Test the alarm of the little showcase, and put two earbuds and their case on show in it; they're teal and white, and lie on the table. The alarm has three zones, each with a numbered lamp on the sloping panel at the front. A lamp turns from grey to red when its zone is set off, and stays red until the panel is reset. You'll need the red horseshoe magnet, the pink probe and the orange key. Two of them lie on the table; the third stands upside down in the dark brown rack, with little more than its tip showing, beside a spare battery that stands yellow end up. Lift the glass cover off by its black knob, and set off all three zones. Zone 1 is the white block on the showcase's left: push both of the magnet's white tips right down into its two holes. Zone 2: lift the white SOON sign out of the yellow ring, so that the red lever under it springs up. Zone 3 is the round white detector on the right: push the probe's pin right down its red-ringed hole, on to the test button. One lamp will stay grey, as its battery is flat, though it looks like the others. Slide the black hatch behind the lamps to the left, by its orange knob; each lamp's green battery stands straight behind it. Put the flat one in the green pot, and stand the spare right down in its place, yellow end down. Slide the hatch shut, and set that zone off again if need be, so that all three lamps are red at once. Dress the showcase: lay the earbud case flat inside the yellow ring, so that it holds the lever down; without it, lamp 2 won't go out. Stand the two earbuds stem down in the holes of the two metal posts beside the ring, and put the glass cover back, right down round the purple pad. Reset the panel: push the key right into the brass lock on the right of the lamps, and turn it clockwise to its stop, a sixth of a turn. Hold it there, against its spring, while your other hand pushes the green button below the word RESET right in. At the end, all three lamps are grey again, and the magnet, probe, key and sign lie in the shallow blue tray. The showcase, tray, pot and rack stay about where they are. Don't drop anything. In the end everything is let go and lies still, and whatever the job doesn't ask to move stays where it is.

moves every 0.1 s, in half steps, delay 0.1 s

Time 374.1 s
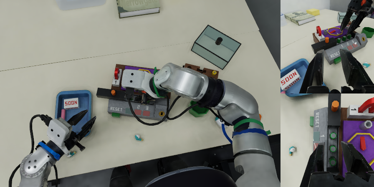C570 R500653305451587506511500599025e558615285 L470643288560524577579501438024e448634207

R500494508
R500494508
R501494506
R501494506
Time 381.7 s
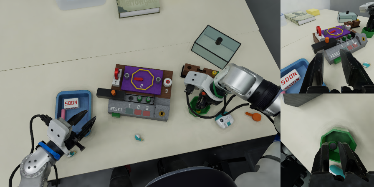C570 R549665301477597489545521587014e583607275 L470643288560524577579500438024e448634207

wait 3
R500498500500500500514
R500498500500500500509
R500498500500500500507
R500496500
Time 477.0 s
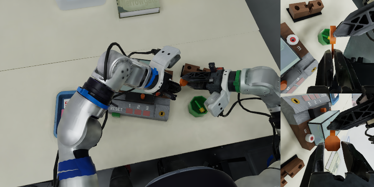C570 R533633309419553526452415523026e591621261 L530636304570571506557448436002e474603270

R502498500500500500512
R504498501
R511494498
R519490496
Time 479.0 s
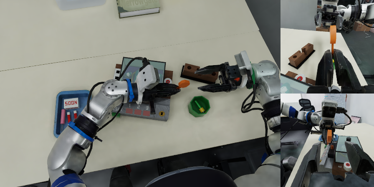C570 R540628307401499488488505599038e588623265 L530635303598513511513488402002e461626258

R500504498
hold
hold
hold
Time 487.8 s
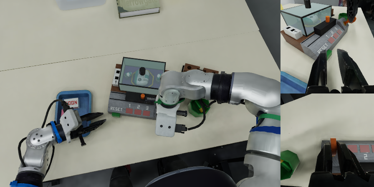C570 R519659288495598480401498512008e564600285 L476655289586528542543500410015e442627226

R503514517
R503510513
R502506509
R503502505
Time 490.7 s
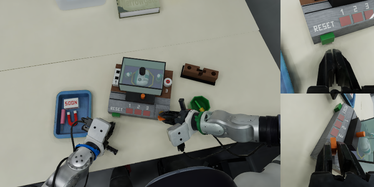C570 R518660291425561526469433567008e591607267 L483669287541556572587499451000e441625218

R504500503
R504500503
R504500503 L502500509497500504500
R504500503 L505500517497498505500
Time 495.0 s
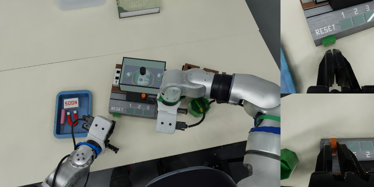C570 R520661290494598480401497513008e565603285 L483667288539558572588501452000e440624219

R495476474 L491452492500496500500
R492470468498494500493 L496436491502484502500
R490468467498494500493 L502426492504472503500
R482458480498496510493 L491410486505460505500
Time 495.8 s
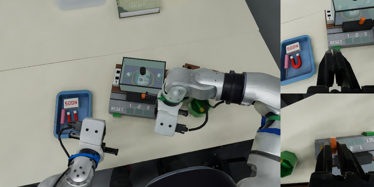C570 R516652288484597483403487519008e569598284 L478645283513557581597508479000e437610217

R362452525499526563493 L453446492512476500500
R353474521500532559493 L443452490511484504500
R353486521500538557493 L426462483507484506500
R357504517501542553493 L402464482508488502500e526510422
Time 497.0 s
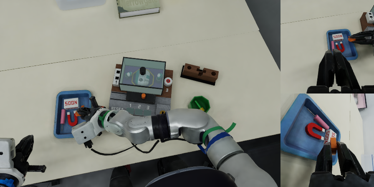C570 R455660295422552534476423559008e535626276 L433634271503555583600502495000e445616193

R482502480501496504493 L395516476496514497500
R484494476501490504493 L421514479498510498500
R485494474499490504493 L444510484498506500500
R481494472500490502493 L471506490
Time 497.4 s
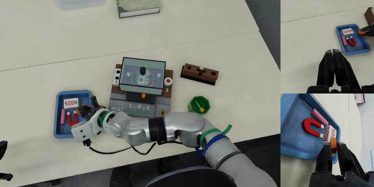C570 R454662297423551539479422559008e534628275 L418637268511556582599499487000e443612196

R482492470499490504493 L483502494
R486494477500492502493 L490498498
R491496486500494502493 L492496498
R495498493 L494494499
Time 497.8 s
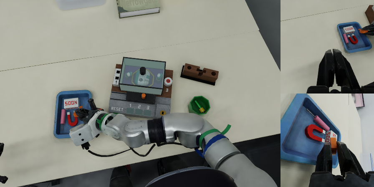C570 R453661294421550536477422558008e533628274 L416638267513556582599498486000e442612197

R497498495 L494494501
L494496499
L494498499
L496498499
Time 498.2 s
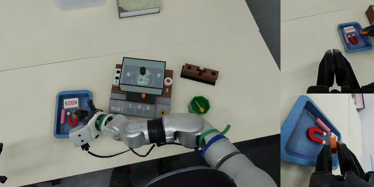C570 R452661294421550535477422558008e533628274 L416637267512556582599499486000e442612197

hold
hold
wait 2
R502516502
R505534503498500498493
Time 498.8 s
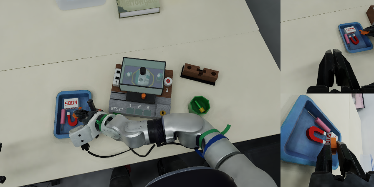C570 R452661294421550535477422558008e533628274 L415637267511556582599500486000e442612197

R505536505
R505530505
R502518502
R502514500
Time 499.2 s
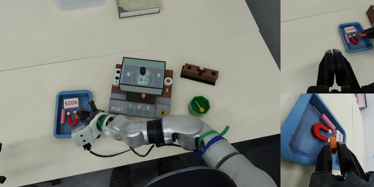C570 R453666294421550535476422558008e533629273 L415637267511556582599500486000e442612197

R502510498
R502508500
R502506498
R504506501
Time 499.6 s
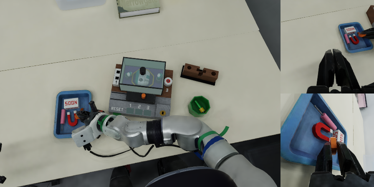C570 R452666294421550535476422558008e533629273 L415637267511556582599500486000e442612197

R504506499
R502504500
hold
hold
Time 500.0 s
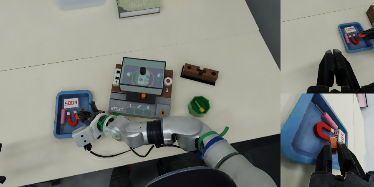C570 R453667294421551535476422558008e533630273 L415637267511556582599500486000e442612197

hold
R500500500496502501514
R500500500493504503513
R500500498491506504510
R501502496489506504500
R501502494480510506500
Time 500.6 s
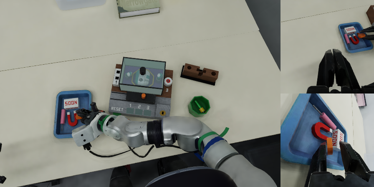C570 R453666294421549536479423560019e533630272 L415637267511556582599500486000e442612197

R501500494471516510500
R503496486458524516500
R504490482449530520500
R506478473447532522500
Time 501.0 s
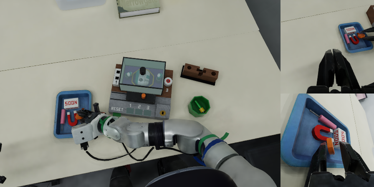C570 R453667293421550535491434574019e534632271 L415637267511556582599500486000e442612197

R508468469448532522500
R512448472453528521500
R517434477457526522500
R521426486464522517500
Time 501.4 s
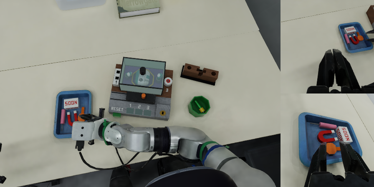C570 R456662289422551536514459590019e536637268 L415637267511556582599500486000e442612197

R526426493466518515500
R521438496475510511500
R515454495482506509500
R507476493491502504500
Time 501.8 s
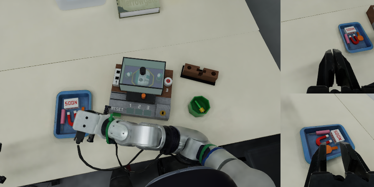C570 R460651289422551536527476593019e536638267 L415637267511556582599500486000e442612197

R502488492
R498496491
R498498491
R498498491
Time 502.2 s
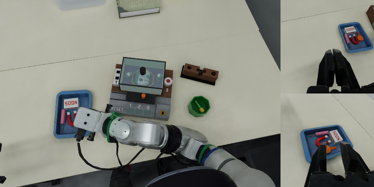C570 R461649289422551536529479593019e536637267 L415637267511556582599500486000e442612197

R498498491
R498498491
R497498493
R499500496
hold
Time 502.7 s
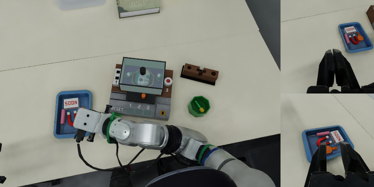C570 R460649289421551535528480594019e536638267 L415637267511556582599500486000e442612197

hold
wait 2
R518488512499498506531 L500500500500500500540
R537474526500498512531 L500500500500500500540
R577458543497498522519 L500500500500500500539
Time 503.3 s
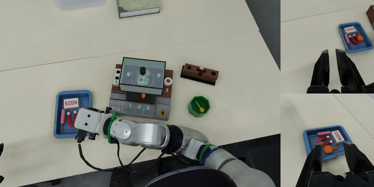C570 R462649289421550534528480594039e539638267 L415637267511556582599500486020e442612197

R604448550496498530500 L500500500500500500519
R628448551494500531500 L500500500500500500507
R632448544496500530500
R637454537497502526500
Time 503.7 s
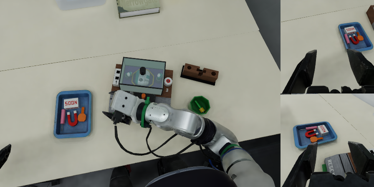C570 R479645297416543533530486594050e556640269 L415637267511556582599500486049e442612197

R640460535497506524500
R643464532498508520500
R645468532499510516500
R649474529500514510500
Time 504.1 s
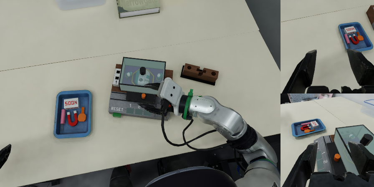C570 R507642303412534534535497594050e579638259 L415637267511556582599500486049e442612197

R652480527500518508500
R647486520502520502500
R640488515502520498500
R604490509505516497500
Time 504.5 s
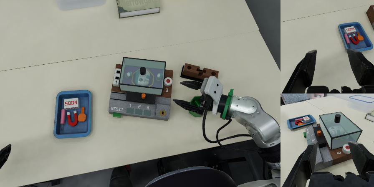C570 R532642305415533540543501590050e591633246 L415637267511556582599500486049e442612197

R574490507505512495500
R540492506505508497500
R525496507503506496500
R515496507
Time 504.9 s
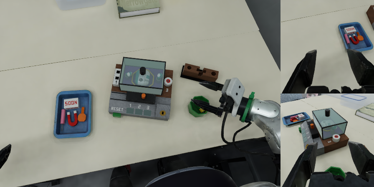C570 R543641304417533545548500588050e594630239 L415637267511556582599500486049e442612197

R513500507
R513500507
R513500507
R509500504
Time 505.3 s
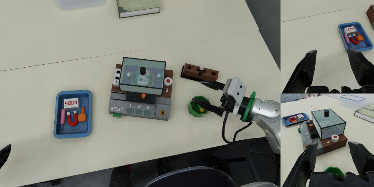C570 R543641305418533546549499587050e594630239 L415637267511556582599500486049e442612197

R505500503
hold
hold
hold
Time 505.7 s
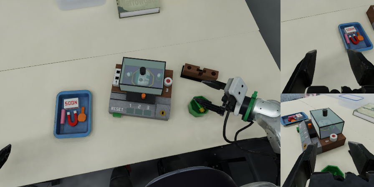C570 R544641305418534547549499587050e594630239 L415637267511556582599500486049e442612197

hold
hold
hold
hold
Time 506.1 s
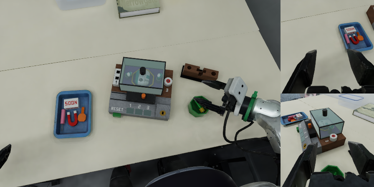C570 R544641305418534547549499587050e594630239 L415637267511556582599500486049e442612197

hold
hold
hold
hold
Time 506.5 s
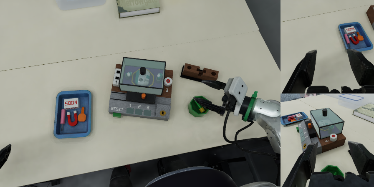C570 R544641305418534547549499587050e594630239 L415637267511556582599500486049e442612197

hold
hold
hold
hold
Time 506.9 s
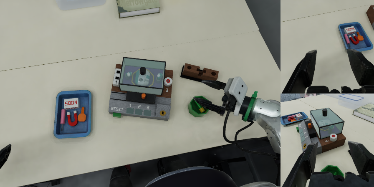C570 R544641305418534547549499587050e594630239 L415637267511556582599500486049e442612197

done
